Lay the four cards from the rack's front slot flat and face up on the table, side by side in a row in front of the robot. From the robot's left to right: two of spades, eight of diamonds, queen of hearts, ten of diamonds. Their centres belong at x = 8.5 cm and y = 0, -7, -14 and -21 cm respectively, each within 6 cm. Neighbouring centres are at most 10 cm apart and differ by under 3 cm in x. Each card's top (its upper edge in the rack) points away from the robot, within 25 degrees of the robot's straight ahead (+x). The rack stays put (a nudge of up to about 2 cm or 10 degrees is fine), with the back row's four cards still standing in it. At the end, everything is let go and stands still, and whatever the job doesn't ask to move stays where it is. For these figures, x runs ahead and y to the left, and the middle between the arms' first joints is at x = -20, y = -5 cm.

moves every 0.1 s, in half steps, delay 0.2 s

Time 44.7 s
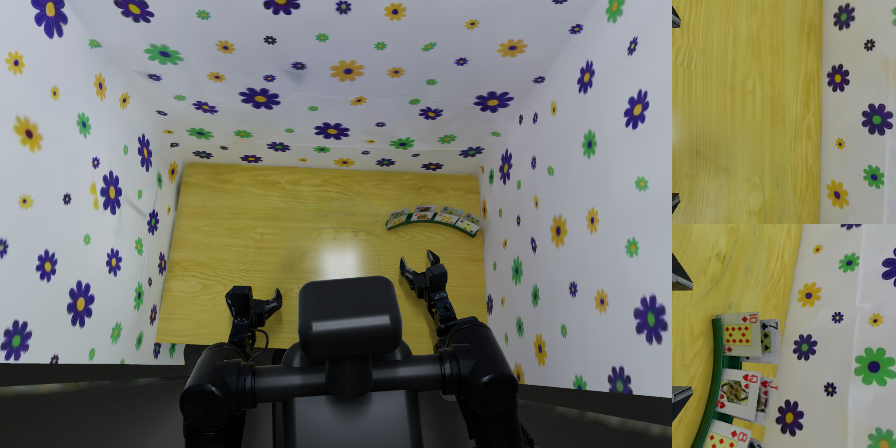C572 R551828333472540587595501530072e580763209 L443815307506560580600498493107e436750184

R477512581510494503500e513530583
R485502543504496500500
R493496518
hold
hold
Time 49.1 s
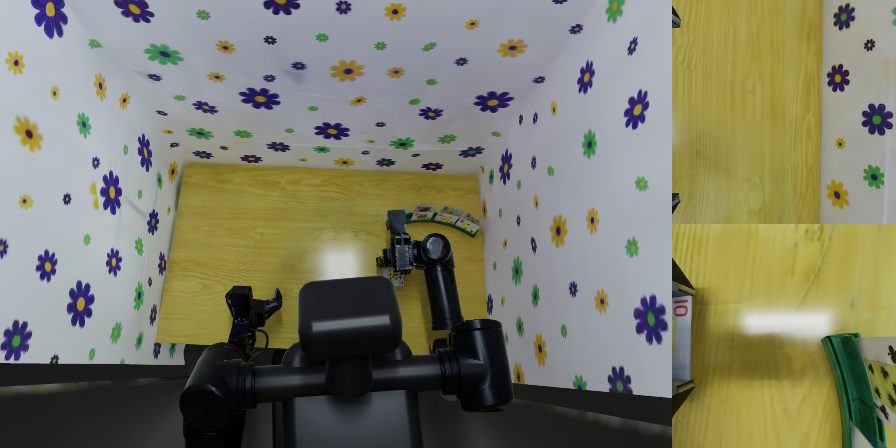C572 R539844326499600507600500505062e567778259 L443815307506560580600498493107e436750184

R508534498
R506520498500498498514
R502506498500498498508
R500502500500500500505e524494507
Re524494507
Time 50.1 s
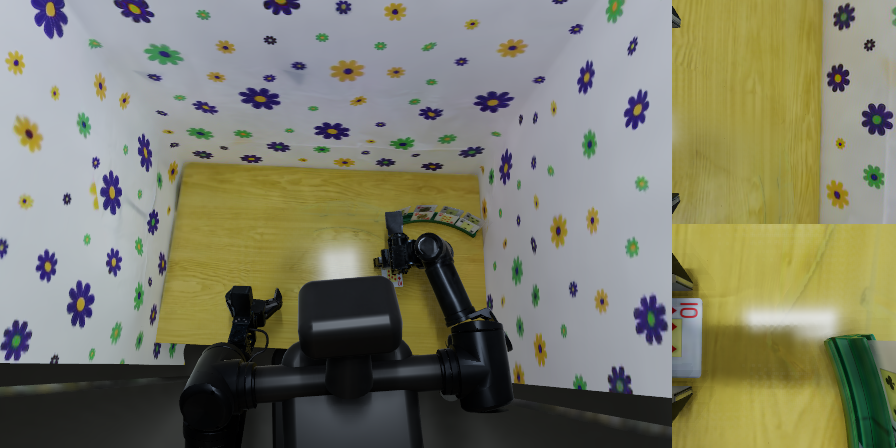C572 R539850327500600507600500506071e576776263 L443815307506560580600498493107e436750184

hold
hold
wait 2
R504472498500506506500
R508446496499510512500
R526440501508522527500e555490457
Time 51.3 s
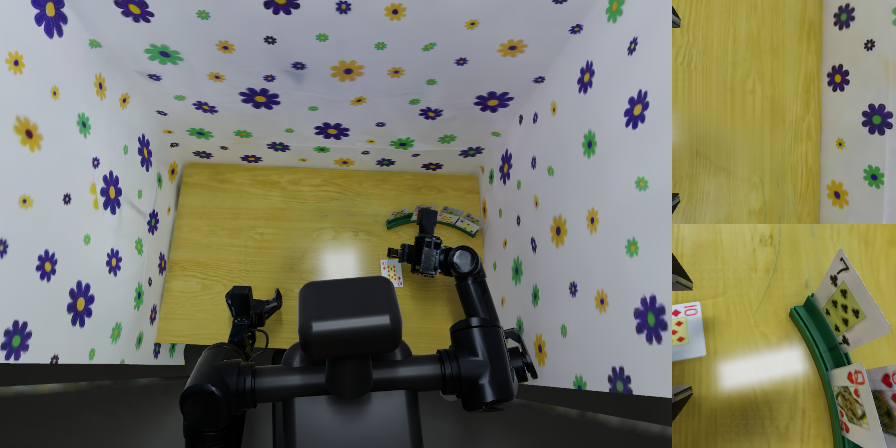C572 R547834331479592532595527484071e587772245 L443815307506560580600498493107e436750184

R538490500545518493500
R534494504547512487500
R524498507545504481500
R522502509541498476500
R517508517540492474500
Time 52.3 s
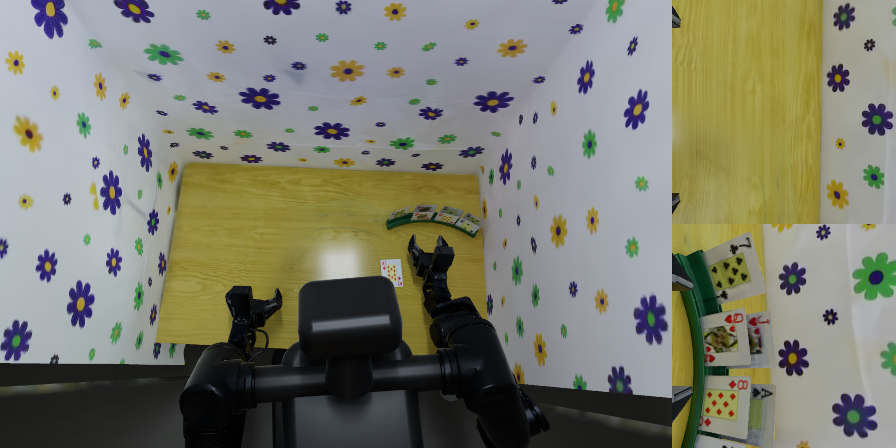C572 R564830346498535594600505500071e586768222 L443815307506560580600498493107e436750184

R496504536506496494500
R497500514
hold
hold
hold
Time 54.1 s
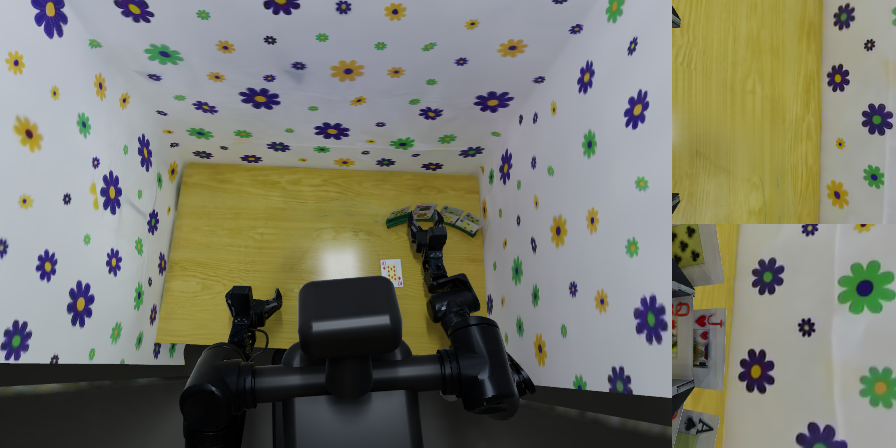C572 R563830364496528596600500504062e585773238 L443815307506560580600498493107e436750184

R502474494502500500506
R504478492
R504490492
R504498496
R504502498
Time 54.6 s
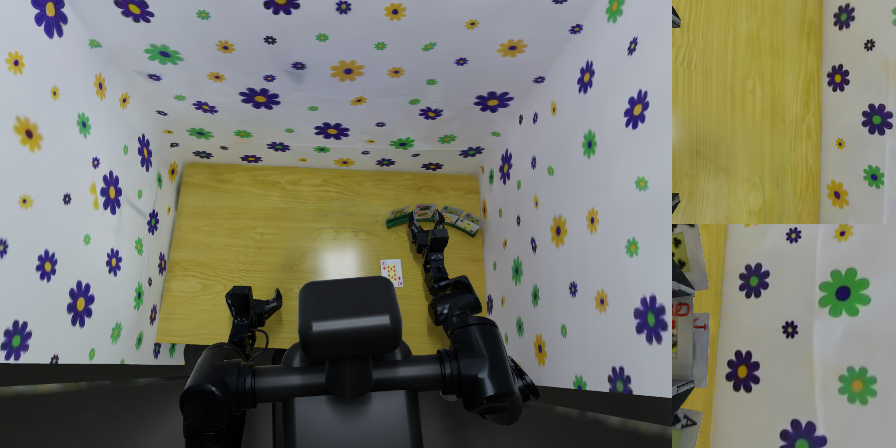C572 R562825362496526596600500504062e586772236 L443815307506560580600498493107e436750184

hold
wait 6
R495490476500502502500
R491480449500504504500
R472486426481512513500
R457494415461518522500
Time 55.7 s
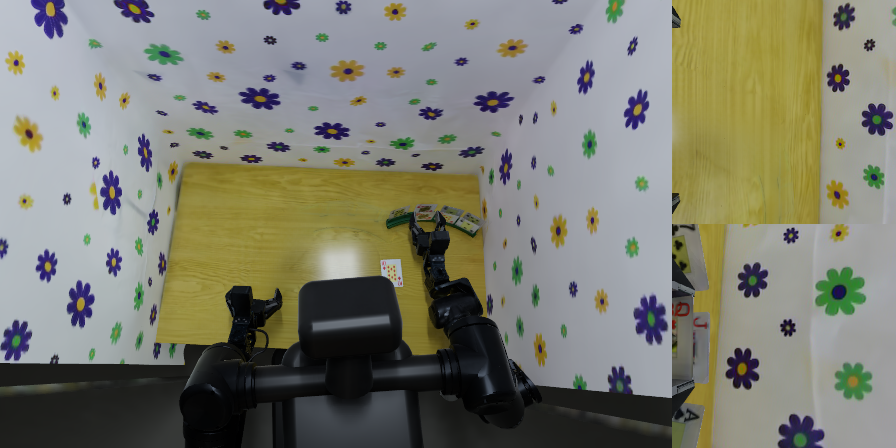C572 R562823358497526597600502503062e586771232 L443815307506560580600498493107e436750184

R440490428457512524500
R437496442455508521500
R440502456453502515500
R440504464451496513500
R445502479454490505500
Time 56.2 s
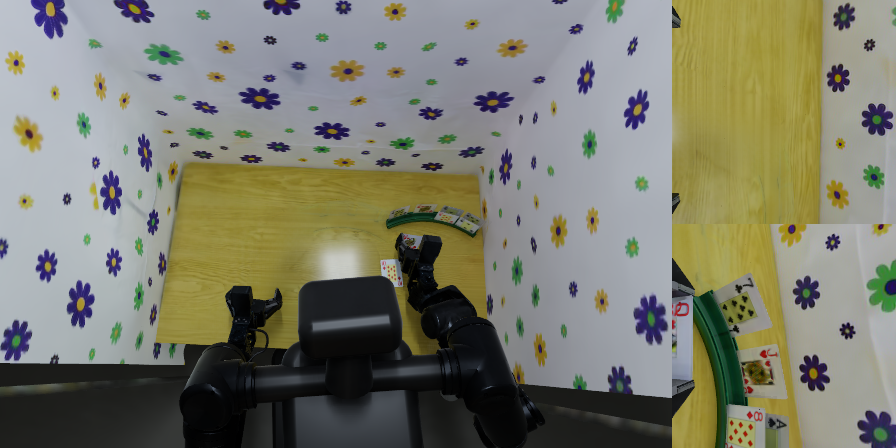C572 R549827338499566576598516487062e584770225 L443815307506560580600498493107e436750184

R449502487456484499500e477532587
R448506493456480493500e470532602
R452514497459480490500
R444518501461480488500
R438524496459480486500e436512610
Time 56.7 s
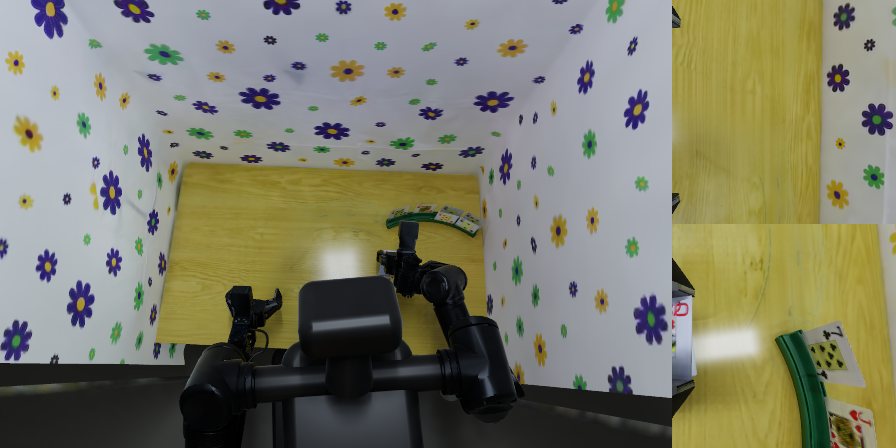C572 R535832328493593537600509496062e576776242 L443815307506560580600498493107e436750184

R432540496462486492500e456500598
R438558494468490492500
R460554496482494495500
R478542503
R496536504e535494520
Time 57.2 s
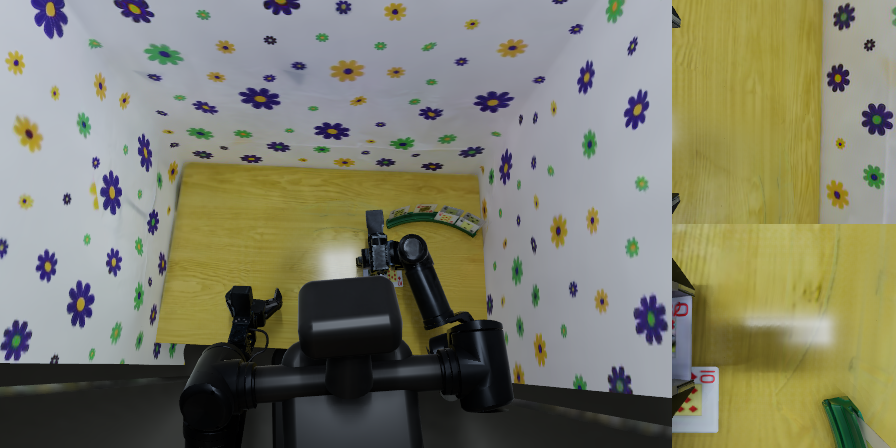C572 R522844325499600506600501506062e565778262 L443815307506560580600498493107e436750184

R500532500e543492523
R508518500500498496514
R504504502500498498508
R498500504502500500505
Re512498507
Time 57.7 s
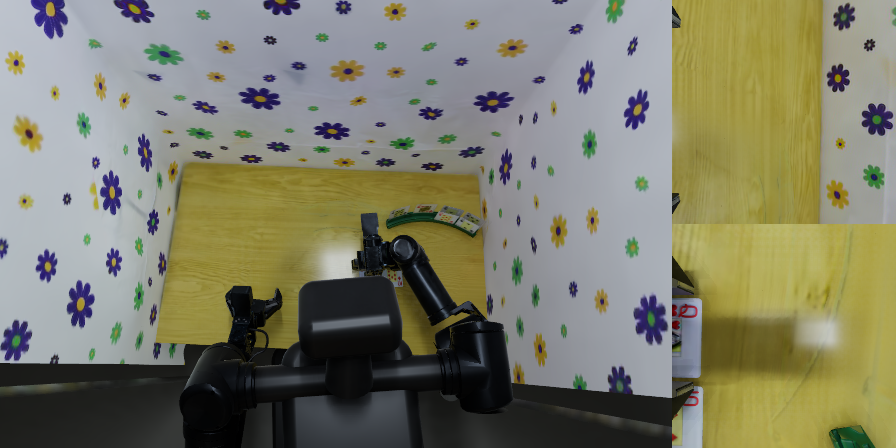C572 R522850325499600506600500506071e569776266 L443815307506560580600498493107e436750184

Re512498507
hold
hold
hold
hold
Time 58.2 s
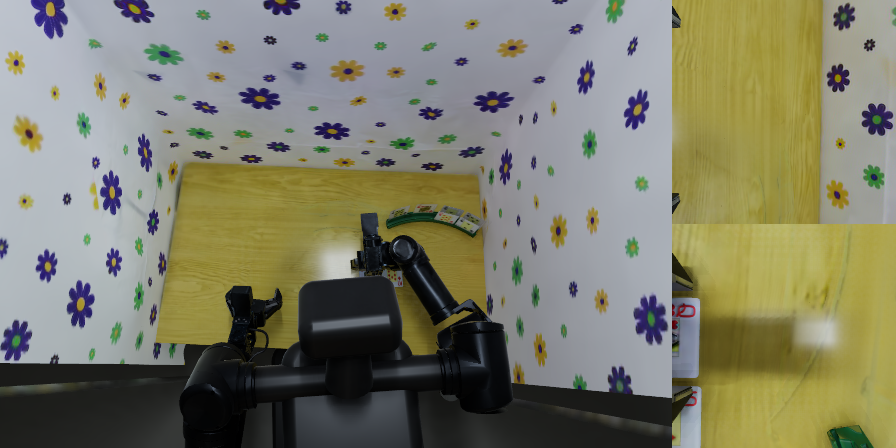C572 R521850326499600507600500506071e570776266 L443815307506560580600498493107e436750184

hold
hold
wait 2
R519478511500504504500
R537458522500508508500
R568452530503524522500
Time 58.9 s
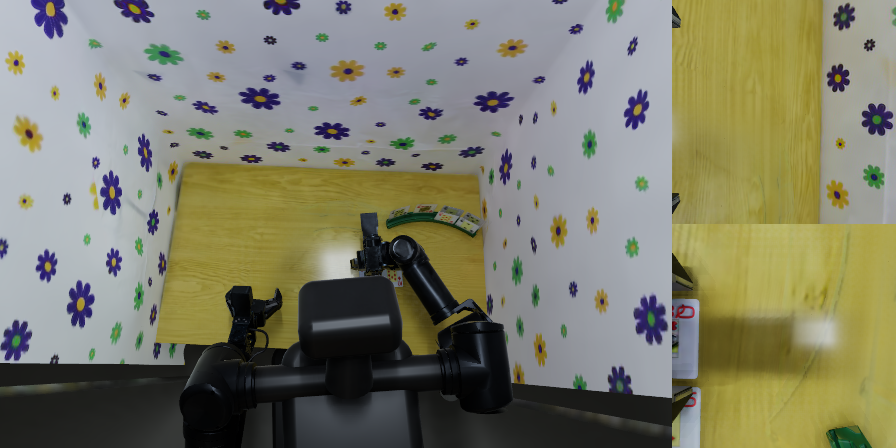C572 R521848326497600506600502505071e573776265 L443815307506560580600498493107e436750184

R582452529504538536500e586486461
R593464523518544529500e585486423
R587476517531542518500
R572484500537538510500
R574486500540536500500
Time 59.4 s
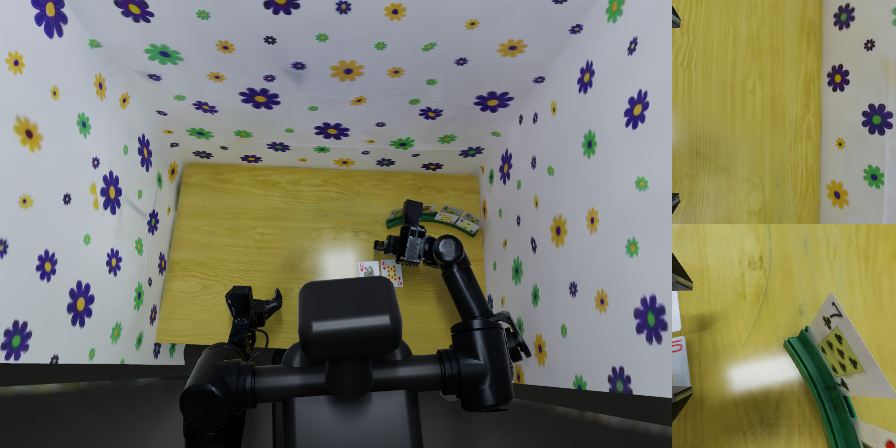C572 R539835336477594525593529478071e586773253 L443815307506560580600498493107e436750184

R568488496541530490500
R568490498541526480500
R560492497540518472500
R558496499538510466500
R554498501536502464500
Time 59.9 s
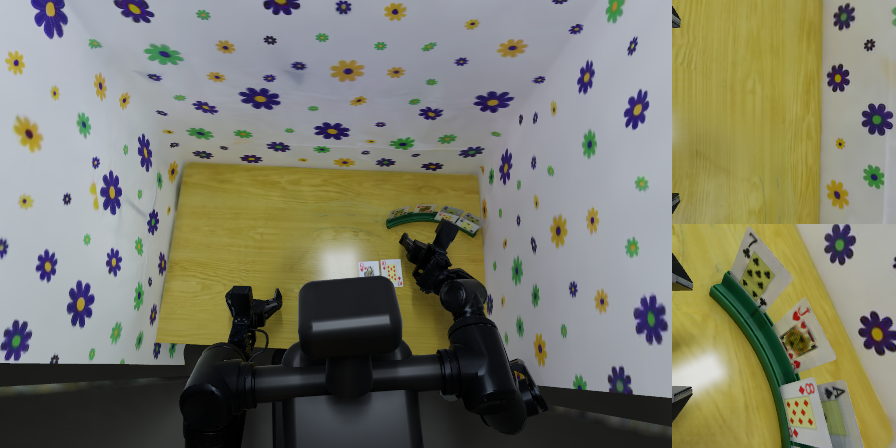C572 R559830341501575566590528467071e589770230 L443815307506560580600498493107e436750184

R556504505534500460500
R561510514534496460500
R563514520534494462500
R553524527528498472500
R534534536521500483500
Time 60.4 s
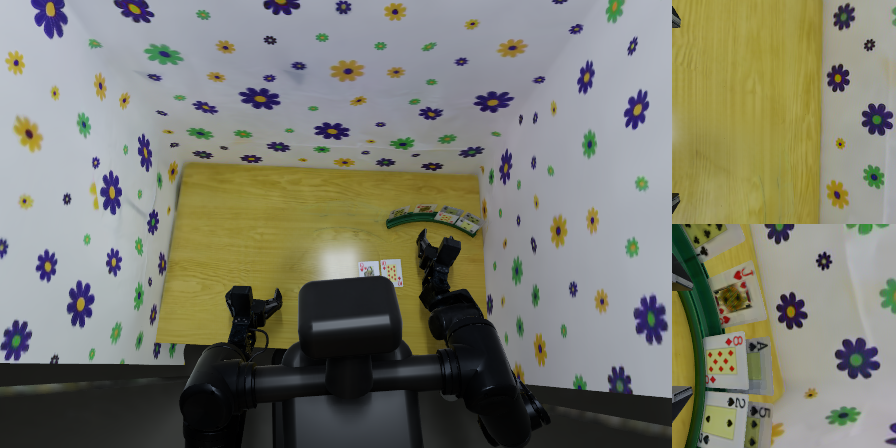C572 R575828346521541589597505474071e587768224 L443815307506560580600498493107e436750184

R515522525510500493500
R504510508
hold
hold
hold
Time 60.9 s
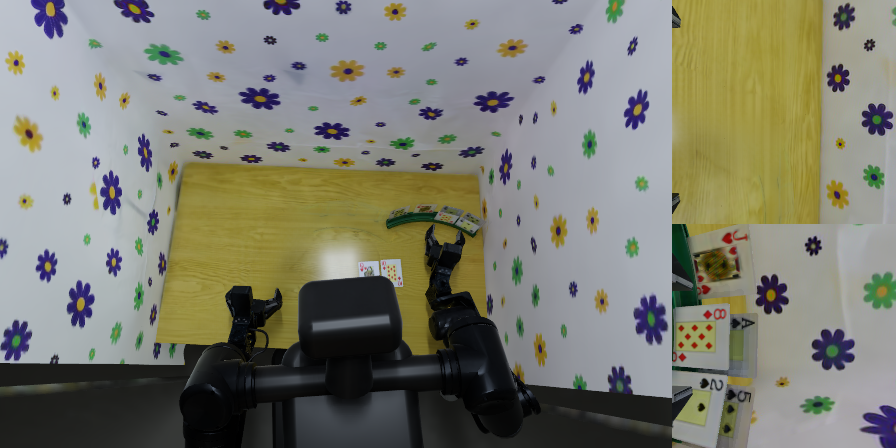C572 R579832351524531592597500475071e585771230 L443815307506560580600498493107e436750184

R505502520
R510502543
R511498551
R511496545
R510498533
R510498527
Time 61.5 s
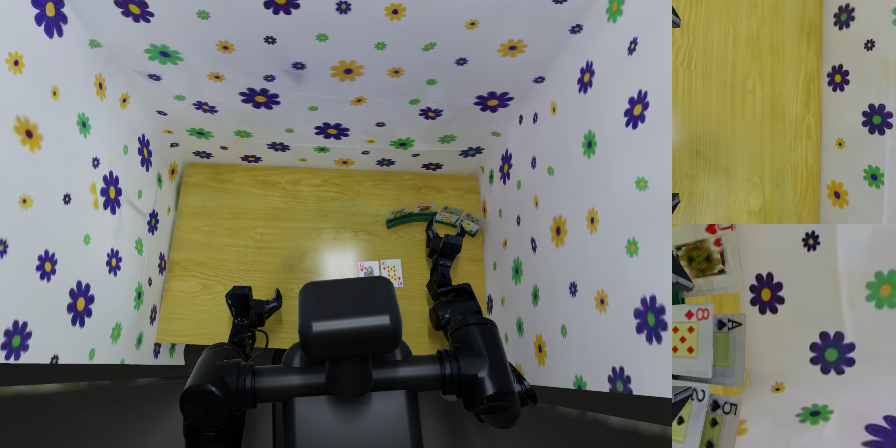C572 R581832359523531592597500475071e584773235 L443815307506560580600498493107e436750184

R507500514500502500486
R504498506500502500486
R502496496504500498491
R500490492506500498500e508496496
R501484490504500498500e514494493
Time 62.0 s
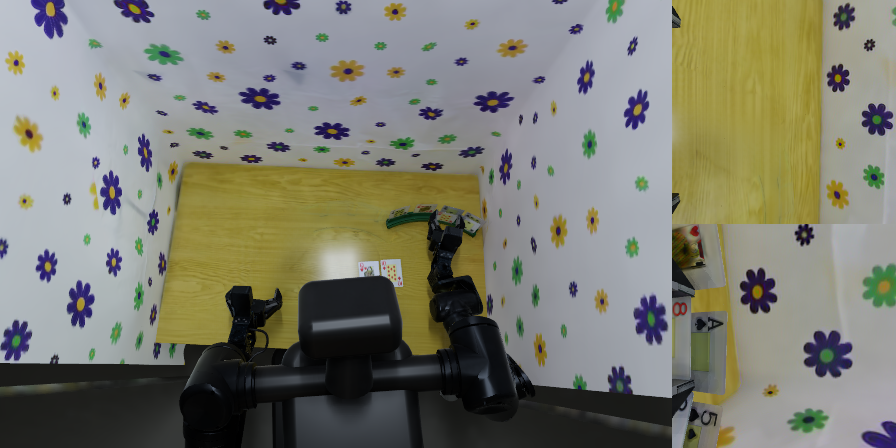C572 R582831362524529593597500475062e585773238 L443815307506560580600498493107e436750184

R500476492
R500474492502500500506
R500480492
R502492494
R504498496
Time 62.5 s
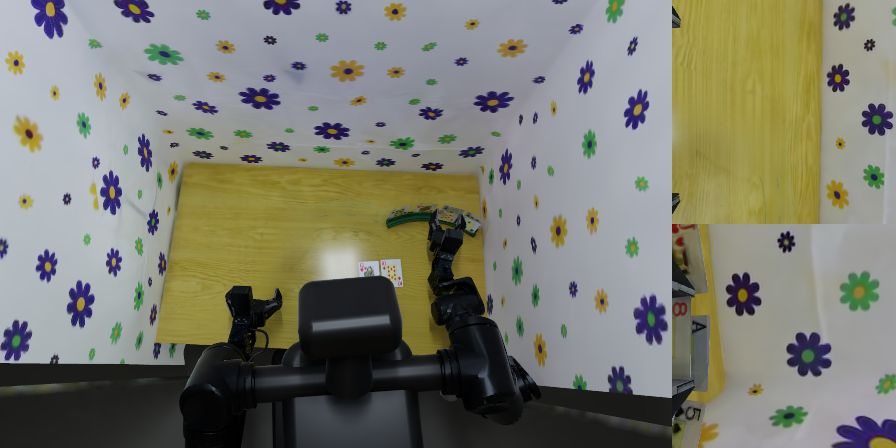C572 R581826361524526594597501475062e587772236 L443815307506560580600498493107e436750184

R504500496
R504500498
R504500498
R504500498
hold
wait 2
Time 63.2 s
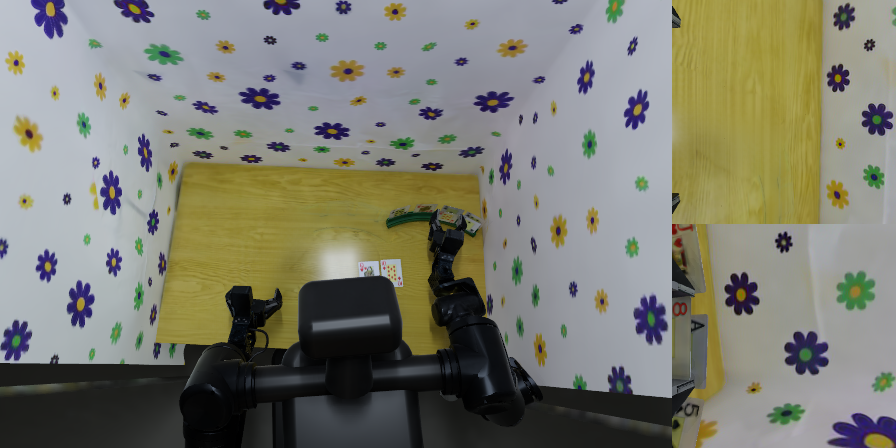C572 R581825360524527593597500475062e587772234 L443815307506560580600498493107e436750184

R483490479498502500500
R466478458
R425482438483504511500
R398490426467508520500
R378490435460504528500
R377500443454504531500
R386502457452494525500
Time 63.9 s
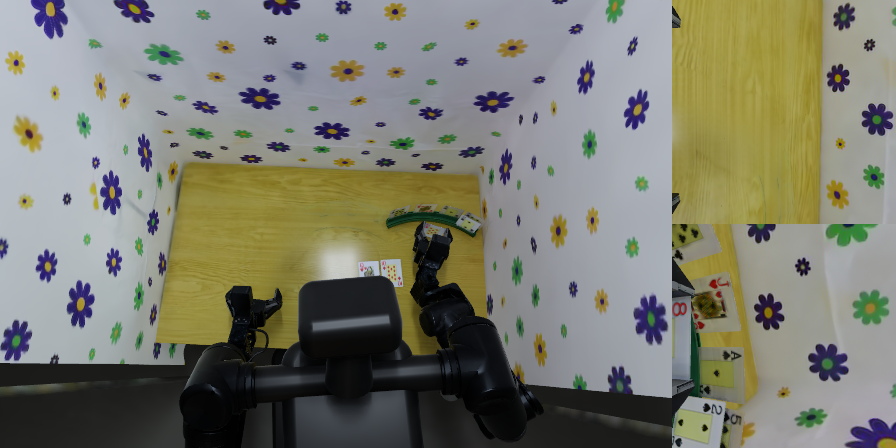C572 R563823345525550583595505468062e584771228 L443815307506560580600498493107e436750184

R392502470455484523500
R405504478455478515500
R411508485455474509500e479526587
R414510491458472504500e474522603
R416516493460468498500
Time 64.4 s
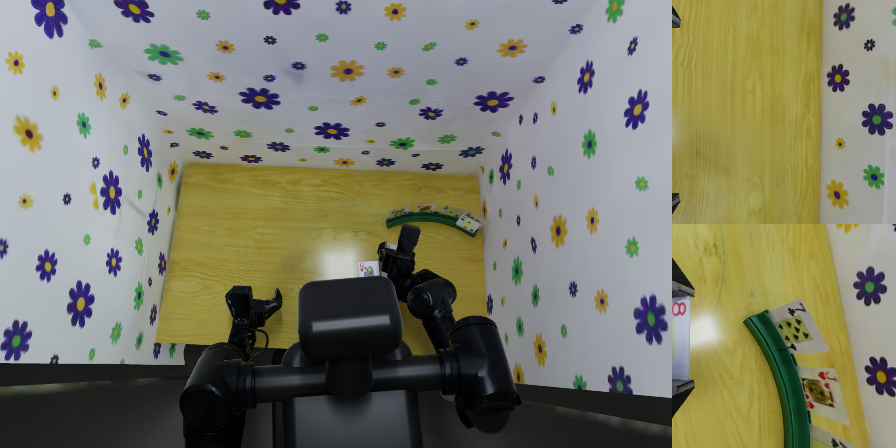C572 R535828332504586551597508478062e574775236 L443815307506560580600498493107e436750184

R404522492458470498500
R398528490458470496500
R394542490464478496500e446494603
R396554490470486496500e457486594
R442556495484490495500
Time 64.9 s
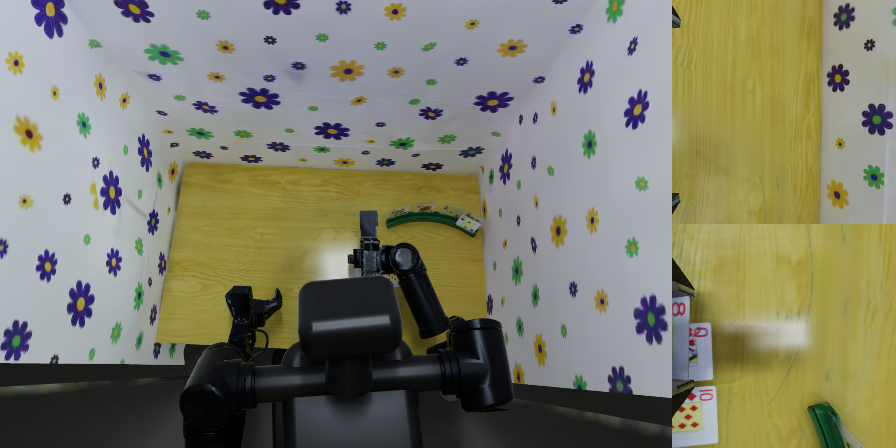C572 R512836326498599514600502502062e562778258 L443815307506560580600498493107e436750184

R470546502
R494540502
R498534500e525494525
R502520500500500498514e533492526
R508508502502498496508
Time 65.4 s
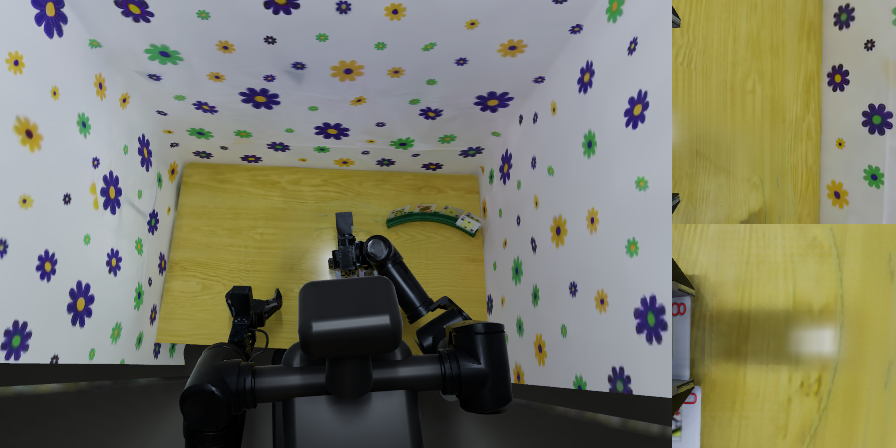C572 R503848325498600506600502505062e558776269 L443815307506560580600498493107e436750184

R502500502502498498505
hold
hold
hold
R521486513500502502500
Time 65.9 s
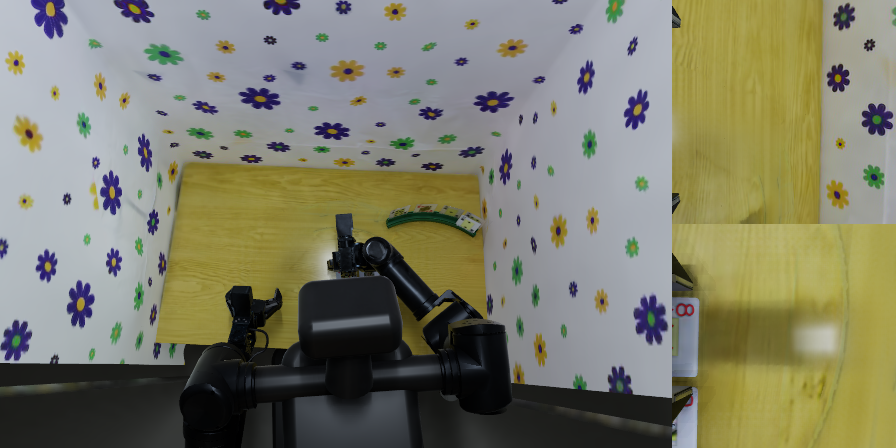C572 R504849325500600507600500506071e564776271 L443815307506560580600498493107e436750184

R543472524500506506500
R576464530501524516500
R597460526502540526500e602494460
R601472516508546527500e606492430
R596482510517546523500
R580486499523546519500
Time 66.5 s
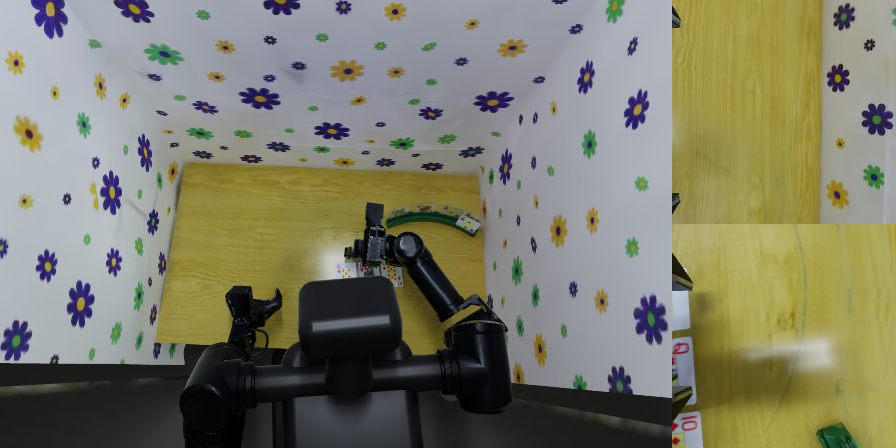C572 R521840333484598513597518482071e577775263 L443815307506560580600498493107e436750184

R580490495527544514500
R573490490530542508500
R575492488530542500500
R573492488531540492500
R577492488531538484500
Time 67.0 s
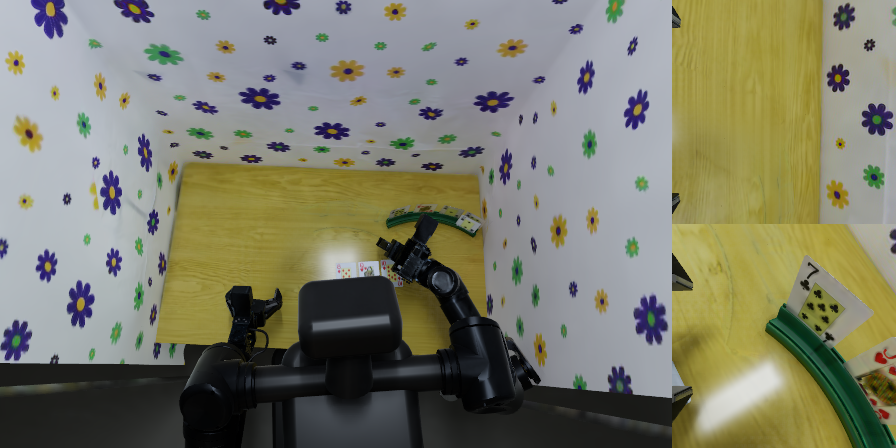C572 R541835336486587547581538455071e587772239 L443815307506560580600498493107e436750184

R579492491529530476500
R583492493524524465500
R580492497523514457500
R580496499519508453500
R582502501517500453500
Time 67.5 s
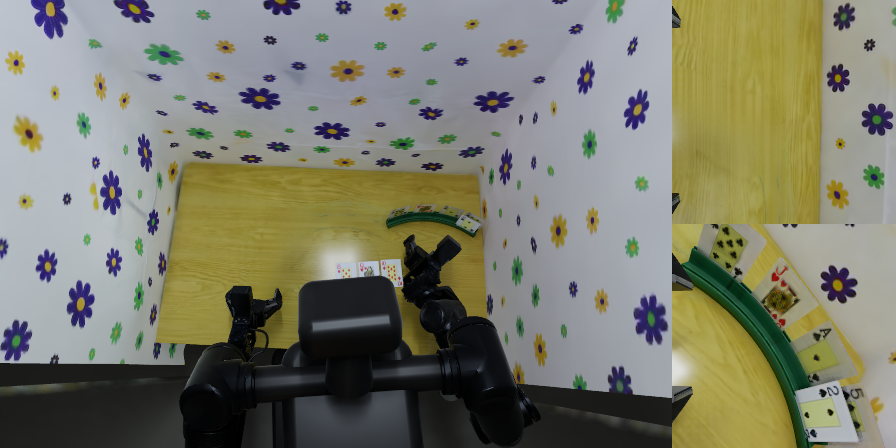C572 R564830338523568570578530445071e585770224 L443815307506560580600498493107e436750184

R584502507517494451500
R591508513519492453500
R595514522519494457500
R572522528514498471500
R544526537511502485500
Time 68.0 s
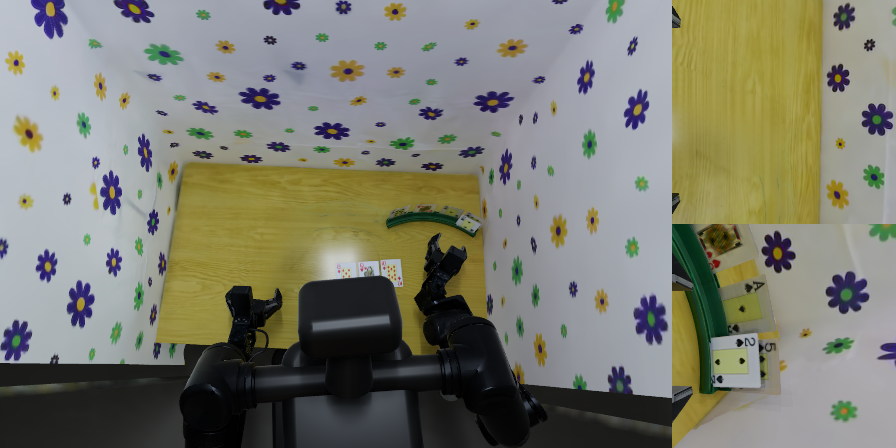C572 R587830341544538581587503451071e587769225 L443815307506560580600498493107e436750184

R519516525506502494500
R503506510
hold
hold
hold
